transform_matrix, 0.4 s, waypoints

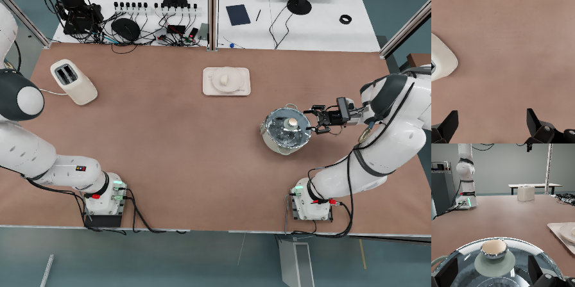R 324 -471 203, -1 98 -21, 100 1 0, 89. L 555 500 484, -5 2 -100, -1 -100 -2, 88. Camera -170 -21 1092, 37 -1 -93, 2 -100 2
right matrix: -0.002 1.000 -0.007 0.324 0.210 0.007 0.978 -0.471 0.978 0.001 -0.210 0.203; gripper: 0.089
left matrix: 0.999 -0.015 -0.046 0.555 -0.014 -1.000 0.022 0.500 -0.046 -0.021 -0.999 0.484; gripper: 0.088

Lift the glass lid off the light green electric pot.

right matrix: -0.006 1.000 -0.014 0.322 0.213 0.015 0.977 -0.417 0.977 0.003 -0.213 0.185
